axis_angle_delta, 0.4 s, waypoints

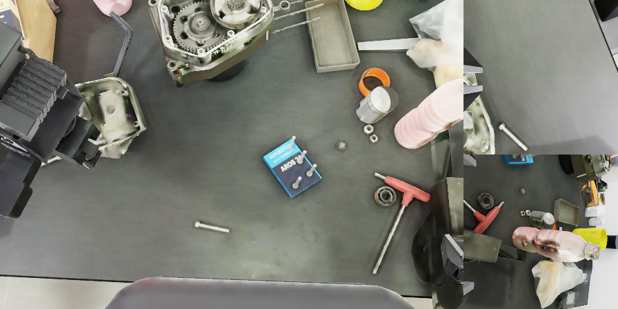R 256 -322 143, 78 24 -58, 28 -96 -3, 107. L 339 256 92, -2 0 -100, 36 93 0, 14. Camera 148 14 778, 29 2 -96, 5 -100 0

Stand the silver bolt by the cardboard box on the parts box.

left position: 0.3 7.5 -0.6; rotation: -0.26 -0.36 -0.90 33.7; gripper: 1.4
